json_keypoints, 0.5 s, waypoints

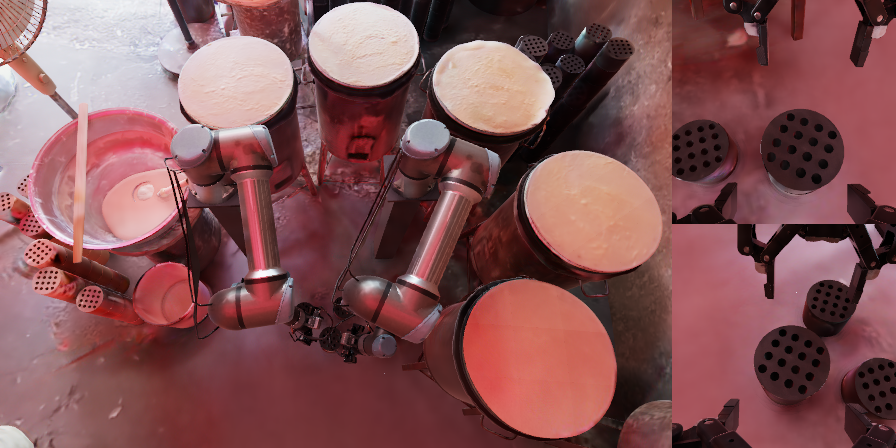R -446 -95 216, 13 40 -91, 95 -30 0, 88. L -390 16 204, -14 -42 -90, -95 31 1, 87. Camera -571 -51 1834, 37 -1 -93, -3 -100 0
{"right": {"points": [-461.8, -143.4, 325.2, -497.7, -79.4, 216.0, -395.0, -111.4, 216.5]}, "left": {"points": [-372.4, 66.2, 311.2, -440.7, 32.2, 204.1, -338.4, -0.9, 203.3]}}

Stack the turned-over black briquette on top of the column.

{"right": {"points": [-461.5, -143.5, 324.9, -497.4, -79.5, 215.7, -394.6, -111.5, 216.3]}, "left": {"points": [-237.1, 16.6, 240.0, -310.7, -28.1, 140.6, -209.4, -64.6, 140.3]}}
